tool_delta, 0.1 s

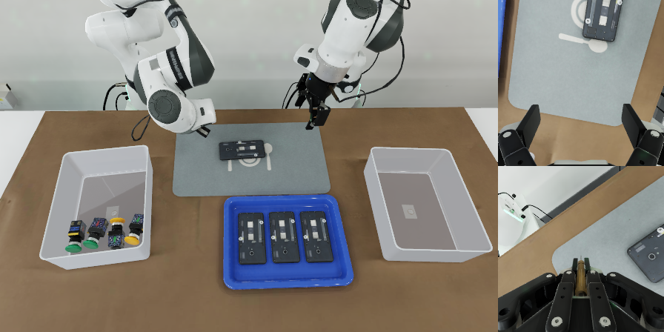R -159 754 696, 2 80 59, 85 30 -44, 11. L 170 669 656, -19 98 2, -25 -7 97, 87. Camera 853, 2 81 58, 100 -2 0

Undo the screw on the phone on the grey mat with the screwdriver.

R471514513512522484489 L493506488501498498501
